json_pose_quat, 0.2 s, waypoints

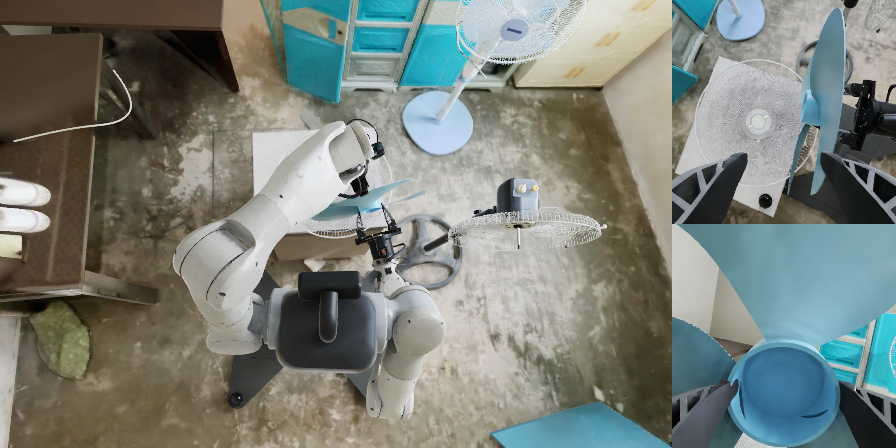R 342 -156 274, 96 24 12, 22 -96 17, 71. L 362 -76 519, 20 -22 -96, -92 -39 -10, 55. Camera -23 39 1409, 27 -7 -96, -3 -100 7
{"right": {"position": [0.342, -0.156, 0.274], "rotation": [0.027, -0.649, -0.137, -0.748], "gripper": 0.071}, "left": {"position": [0.362, -0.076, 0.519], "rotation": [0.034, 0.820, -0.552, 0.145], "gripper": 0.055}}

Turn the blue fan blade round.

{"right": {"position": [0.374, -0.145, 0.282], "rotation": [0.014, -0.635, -0.179, -0.752], "gripper": 0.031}, "left": {"position": [0.361, -0.077, 0.519], "rotation": [0.032, 0.819, -0.555, 0.143]}}
